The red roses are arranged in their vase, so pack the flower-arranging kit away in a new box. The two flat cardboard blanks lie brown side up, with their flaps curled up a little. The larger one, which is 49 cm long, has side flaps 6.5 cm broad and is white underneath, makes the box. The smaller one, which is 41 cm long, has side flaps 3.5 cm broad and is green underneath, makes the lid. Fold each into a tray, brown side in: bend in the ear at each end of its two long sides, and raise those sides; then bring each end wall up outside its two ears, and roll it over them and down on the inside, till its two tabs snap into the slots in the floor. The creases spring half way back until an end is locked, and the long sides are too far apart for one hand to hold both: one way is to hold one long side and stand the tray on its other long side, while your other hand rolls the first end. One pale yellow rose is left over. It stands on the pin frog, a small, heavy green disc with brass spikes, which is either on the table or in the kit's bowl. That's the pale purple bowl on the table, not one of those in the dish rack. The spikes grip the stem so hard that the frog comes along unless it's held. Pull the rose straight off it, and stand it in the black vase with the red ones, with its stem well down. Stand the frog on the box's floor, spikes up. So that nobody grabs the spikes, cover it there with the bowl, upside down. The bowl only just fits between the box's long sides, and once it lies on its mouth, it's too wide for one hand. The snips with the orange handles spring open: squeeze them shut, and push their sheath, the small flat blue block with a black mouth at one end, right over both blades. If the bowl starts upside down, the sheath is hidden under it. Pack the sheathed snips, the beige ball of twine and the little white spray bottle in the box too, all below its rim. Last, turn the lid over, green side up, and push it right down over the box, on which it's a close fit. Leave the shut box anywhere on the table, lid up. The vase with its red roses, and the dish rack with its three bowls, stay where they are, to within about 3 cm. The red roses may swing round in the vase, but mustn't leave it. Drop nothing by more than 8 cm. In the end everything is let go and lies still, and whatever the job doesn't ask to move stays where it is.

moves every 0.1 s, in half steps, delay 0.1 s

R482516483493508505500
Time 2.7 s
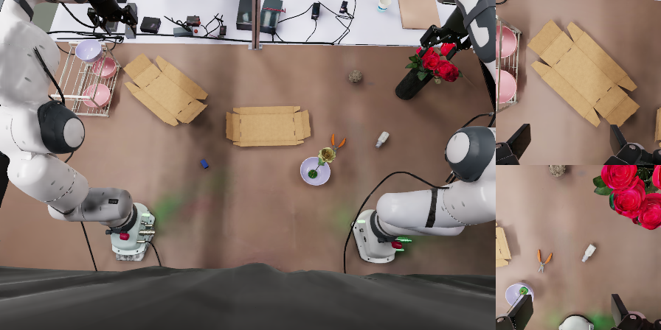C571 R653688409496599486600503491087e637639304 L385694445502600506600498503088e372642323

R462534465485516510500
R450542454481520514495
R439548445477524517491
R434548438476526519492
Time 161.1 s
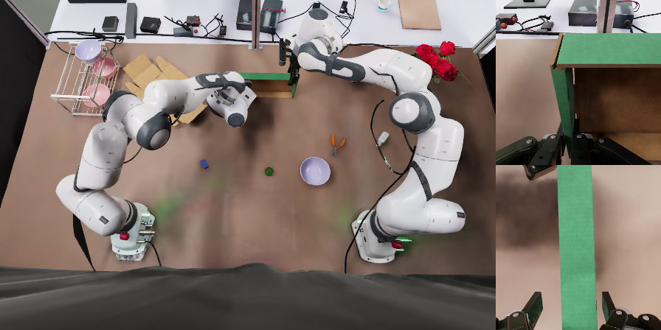C571 R546770451485599498505503600069e626683357 L487793455502558582600501497010e415680349

R488518516506498497460
R488516516506498497460
R491514516506498497460
R491514516505498496460
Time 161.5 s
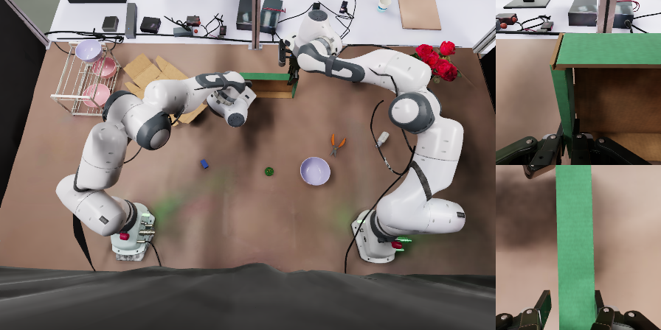C571 R546771451485599499504502600045e626683357 L487793455502558582600501497010e415680349

R489514512504500497460
R490514510501500498460
R491512509500500500460
R491512504
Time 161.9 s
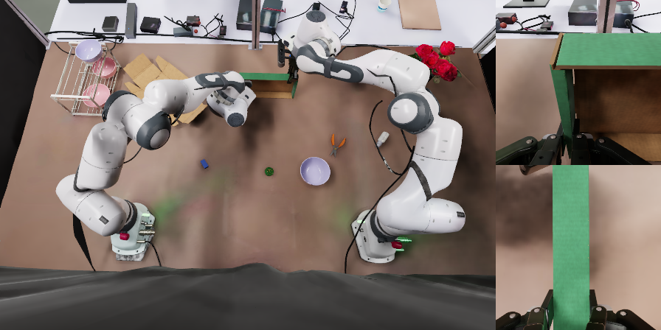C571 R546771453487599501503499600040e625683357 L487793455502558582600501497010e415680349

R493512501
R494512499
R494512499 L504498497
R494512499 L504498497
R494512499 L504498497
R494512499 L504498497
R494512499 L504498497
R494512499
R494512499
R494512499
R494512499
R494512499
R494512499
R494512499
R494512499
R494512499
R496506500 L500496500500500500518
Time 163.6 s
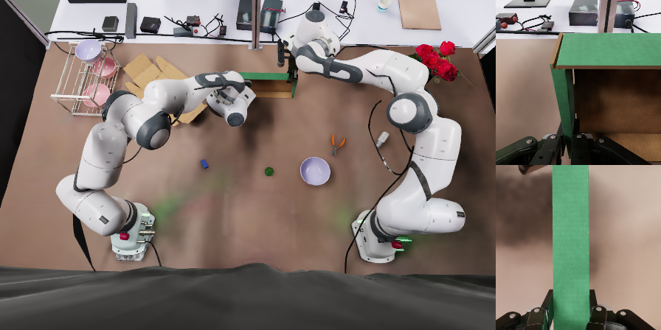C571 R546772453487599502502499600040e624684357 L486793455502558582600501497010e415680349

R500500500500500500490 L497496501500500500518
L496480475500500500518
L489464455500500500508
L475450438
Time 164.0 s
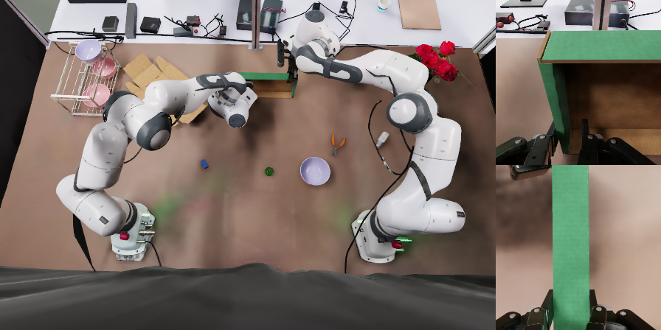C571 R546772454488599502502498600040e624684357 L489793453503558582600501495028e415679348

L472450443
L461434444493490501500
L449422448486482504500
L437422458483478509500
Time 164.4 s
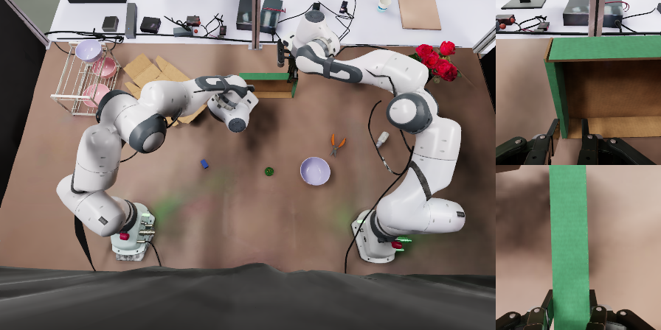C571 R546772454488599502502498600040e624684357 L490787444503560580600501495028e414672344

R520476505499510502490 L419410461474474513500
R543452510499520502490 L405402461466472515500
R566452517499530502490 L401404463462474511500
R587454521499536502490 L399408467461476508500
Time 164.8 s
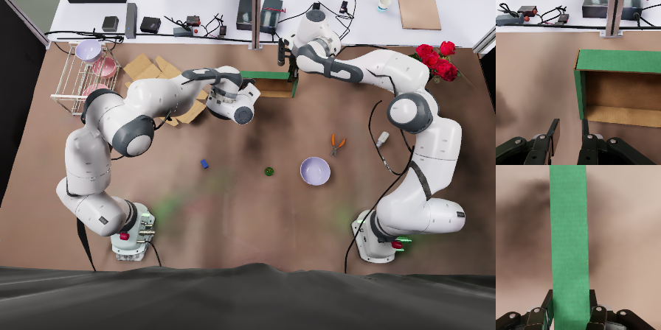C571 R547771455488599503508498600040e625684357 L485774436491570571600506507028e409662338

R586462514500534500490 L409428474466480504500
R587468508500538500490 L404444471465482501500
R586472502500542500490 L400454469461482496500
R570474493498534499490 L412468476468484496500
